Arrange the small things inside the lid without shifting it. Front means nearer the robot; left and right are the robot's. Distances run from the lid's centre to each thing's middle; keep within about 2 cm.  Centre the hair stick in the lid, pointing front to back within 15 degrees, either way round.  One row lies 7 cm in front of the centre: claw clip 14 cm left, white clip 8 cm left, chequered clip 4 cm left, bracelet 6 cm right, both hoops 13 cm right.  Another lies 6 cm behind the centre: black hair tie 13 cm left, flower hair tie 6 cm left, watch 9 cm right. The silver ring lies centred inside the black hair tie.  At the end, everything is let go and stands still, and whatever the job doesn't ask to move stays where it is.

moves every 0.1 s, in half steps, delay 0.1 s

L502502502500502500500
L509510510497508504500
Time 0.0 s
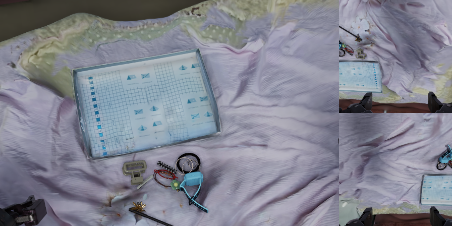C569 R589743330488587547402498479088 L426742296492588547402502481088

L521524520495518507500
L535540532490530511500
L551558545488544514500
L566576555483558517500
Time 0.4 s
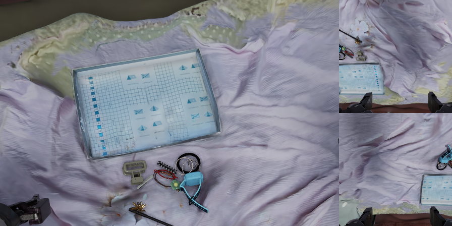C569 R589743330488587547402498479088 L428744298493588546401499487088

L581592562480570521500
L597608566478580525500
L609622566477590527500
L620634562477598529500
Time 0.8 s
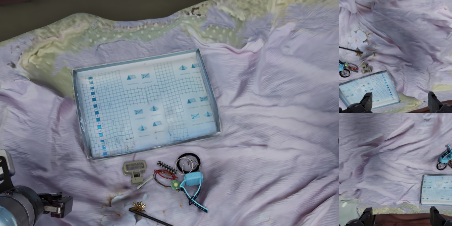C569 R589743330488587547402498479088 L437755305497591540402490515088

L629644555475606528500
L637652545475612528500
L640660535475616526500
L642664521473618526500
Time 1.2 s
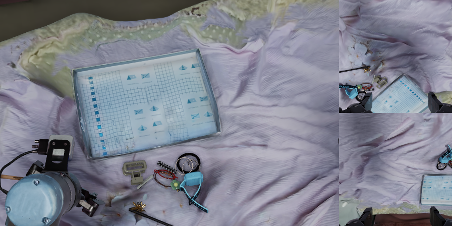C569 R589743330488587547402498479088 L452771312501595531419483556088

L640666509476620524500
L636664496476618522500
L630660485476616520500
L620654475477612518500
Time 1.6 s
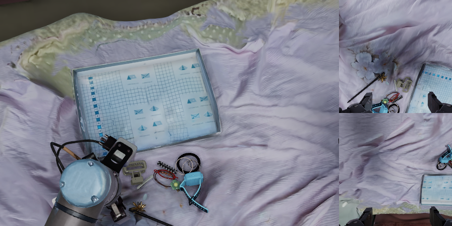C569 R589743330488587547402498479088 L469791314504598519458484589088

L611644467479606517500
L599634463479600515500
L586620459482590511500
L574606459482580509500
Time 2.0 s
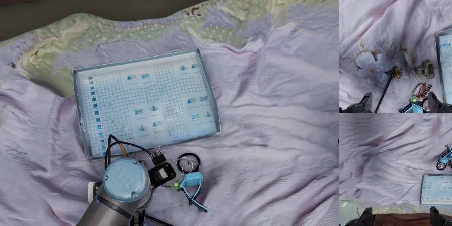C569 R589743330488587547402498479088 L483809311502600509502491600088

L559590463485568508500
L546572469489556506500
L532552477491540505500
L521534483496526501500
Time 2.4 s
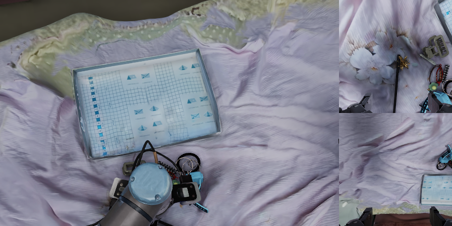C569 R589743330488587547402498479088 L490819307501600502529498596088

L512520490498514502500
L507510495498508500500
L505504497
hold
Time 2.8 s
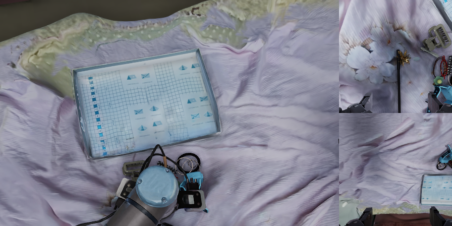C569 R589743330488587547402498479088 L492823305500600500539500592088

hold
hold
hold
hold
L500512502499498506460
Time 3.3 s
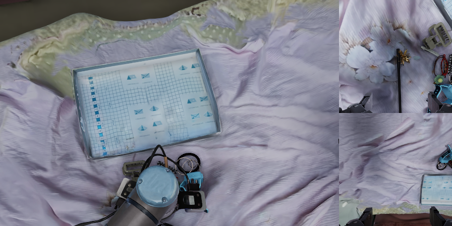C569 R589743330488587547402498479088 L493823305500600500540500592088

L499524504496496510460
L499534506494496513460
L499542506493496517490
L501546506493496519463
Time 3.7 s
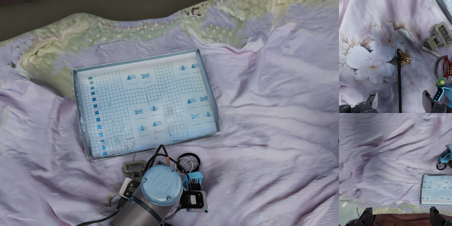C569 R589743330488587547402498479088 L493826305497600498539503592066

L501546506493496519478
L499546504493496515477
L497548504494496513477
L498548502496496510486
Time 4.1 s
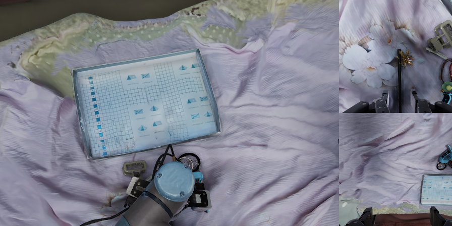C569 R589743330488587547402498479088 L493831305490599495538508592038

L496548501496498510487
L498538502499498506500
L496532501
L496524499
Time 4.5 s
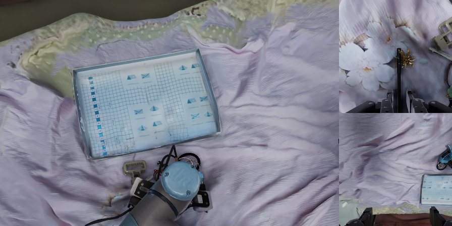C569 R589743330488587547402498479088 L493837306486599493536512593024

L496518499
L496512499
L498508500
L498506500
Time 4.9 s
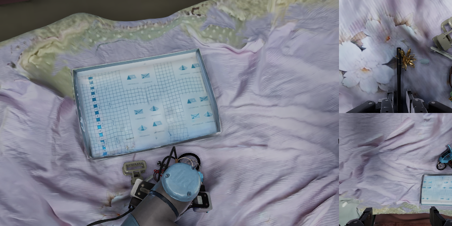C569 R589743330488587547402498479088 L492839306485599493536512593024

L498504500500500500476
L498502500500500500476
L498500500500500500476
hold
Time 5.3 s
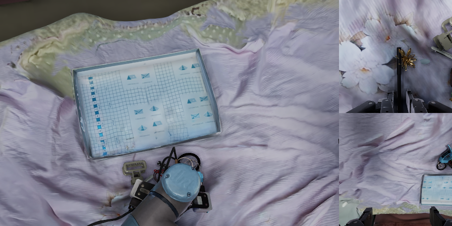C569 R589743330488587547402498479088 L492840305485599493536512593017

L498500500500500500490
L500500500500500500494
L500500500500500500494
L500500500500500500494
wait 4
L502492500
L502486500
L505464507
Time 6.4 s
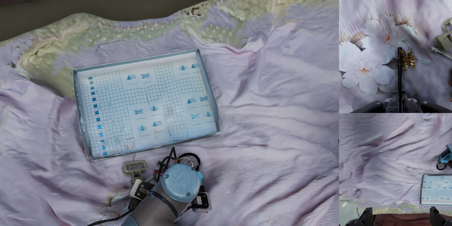C569 R589743330488587547402498479088 L492840305485599493536512593006

L508444515
L502428547500516500494
L496418576502532500494
L495434570502530500494
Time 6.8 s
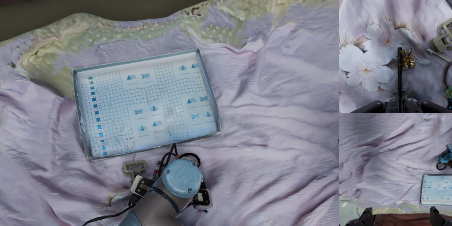C569 R589743330488587547402498479088 L492834307485599493537512592006

L495452554502524500494
L498472534502514500494
L499486518500508500494
L500494510
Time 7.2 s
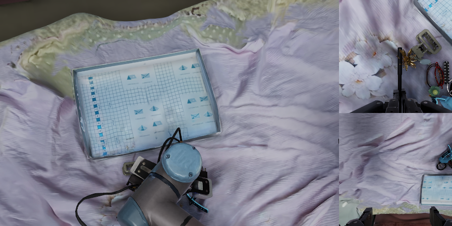C569 R589743330488587547402498479088 L491828314484599495547512587006

L501496506
hold
hold
hold
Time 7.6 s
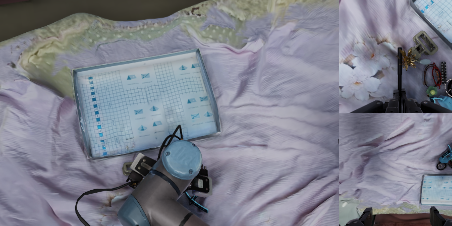C569 R589743330488587547402498479088 L491827315484599495548512587006

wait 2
L503502509
L506500539500508498494
L510498587500516498494
L511500642503528496494
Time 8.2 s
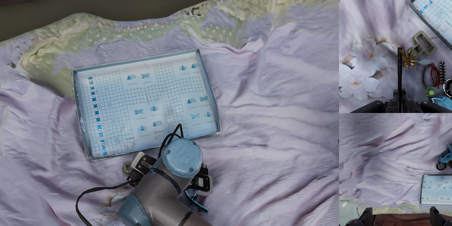C569 R589743330488587547402498479088 L492827317484599495549512586006

L507504694503538496494
L496512734504546499494
L480524762504552499494
L478522707502542500494
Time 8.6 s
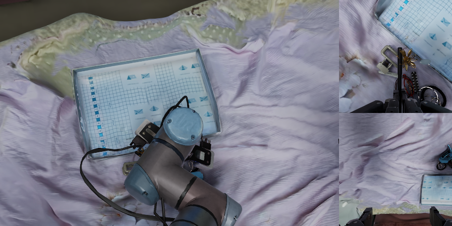C569 R589743330488587547402498479088 L493827338485599499561510579006

L464532709502542500494
L451540703502542502494
L439546699504542503494
L436546682504538503494
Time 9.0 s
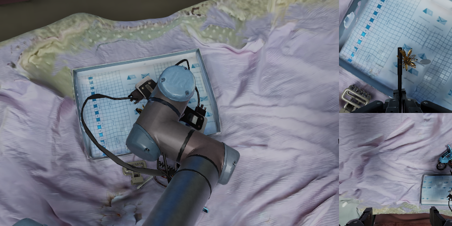C569 R589743330488587547402498479088 L489831364485599502574510566006

L445540641504530503494
L460528595502520502494
L475516555502512502494
L487508528500506502494
